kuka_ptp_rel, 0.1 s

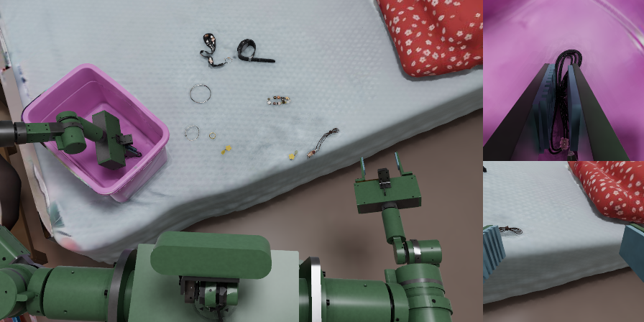R joints 76 -66 -78 -137 17 54 -6, 396 -409 158, 94 -2 -33, 9 -95 31, 86. L joints -12 40 41 -117 -86 38 10, 441 309 24, 9 -34 -93, -96 -27 0, 9. Camera -42 -31 1237, 36 0 -93, 4 -100 2

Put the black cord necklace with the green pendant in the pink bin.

L: GRIP(49.4)
